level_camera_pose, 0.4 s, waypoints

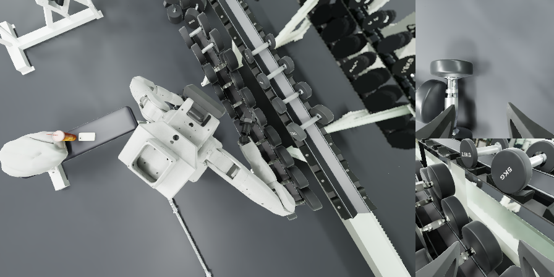R 338 965 286, 22 9 97, 95 -24 -20, 57. L -223 1490 620, -4 83 55, 96 18 -20, 50. Base. Camera 1708, 4 99 10, 100 -4 0
R585741322522509597595476480057 L444873405496583555596518480050 B500500500

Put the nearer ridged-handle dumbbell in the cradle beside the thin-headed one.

R585741322522509597595476480058 L434885411480584550595530489050
